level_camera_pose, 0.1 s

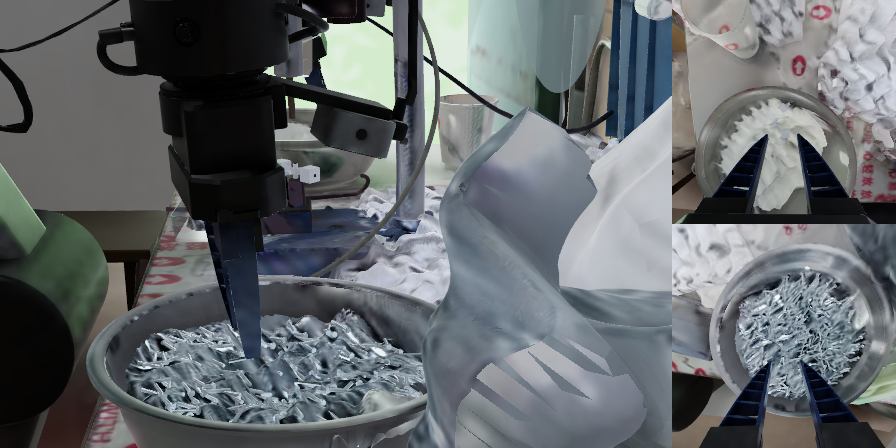R -66 251 604, 7 100 2, 26 0 -97, 40. L -15 244 1234, 31 95 1, 3 0 -100, 42. Camera 324, -1 29 96, 100 2 0
R483563401507600502526500403040 L496561559531595501503500400042

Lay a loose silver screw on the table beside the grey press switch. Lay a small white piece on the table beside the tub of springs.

R482564401510599503527500404018 L496565557530595504513500401030
